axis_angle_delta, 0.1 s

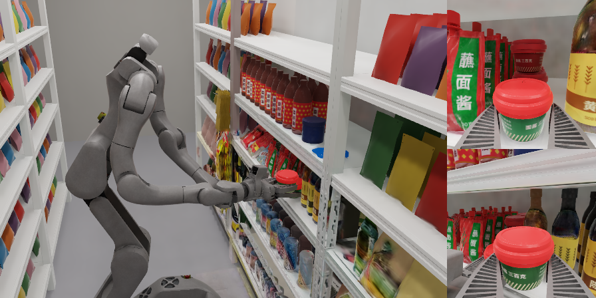R 570 -74 124, 83 54 -16, 55 -84 -1, 83. L 637 58 31, 95 26 -15, 27 -96 0, 93. Base. Camera 153 -1653 864, 9 93 -34, 100 -10 0

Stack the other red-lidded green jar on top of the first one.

right position: 0.1 0.1 0.2; rotation: 0.50 -0.83 0.26 0.2; gripper: 6.0
left position: -0.4 -0.3 0.2; rotation: -0.58 -0.81 -0.09 0.2; gripper: 9.4
base: 0.0 0.0 0.0
